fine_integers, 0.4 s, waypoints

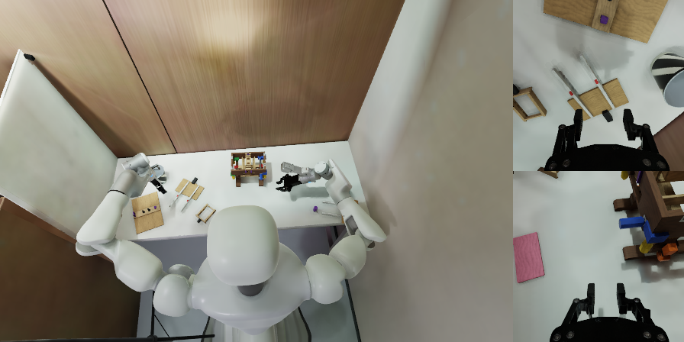R 502 -161 100, 13 75 -64, 99 -16 1, 27. L 503 405 174, 12 -5 -99, 84 54 7, 49. Camera -136 -29 1298, 52 -2 -85, -7 -100 -3
50235,-16089,9965,-18593,-15817,-8712,2700,50310,40451,17358,14437,26462,186,4919

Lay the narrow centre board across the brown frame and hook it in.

50238,-16113,9957,-18604,-15820,-8721,2810,46490,51057,6078,18871,25191,146,5004
